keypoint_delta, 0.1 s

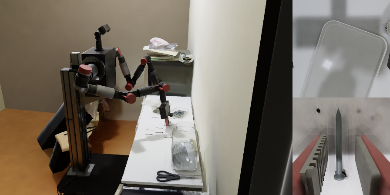R 158 840 1731, 18 98 -5, -27 0 -96, 20. L 111 720 2188, 33 94 -2, -9 0 -100, 70. Camera 859, 0 34 94, 100 0 0

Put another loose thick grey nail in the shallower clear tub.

R499503499499500498501500506 L500500500
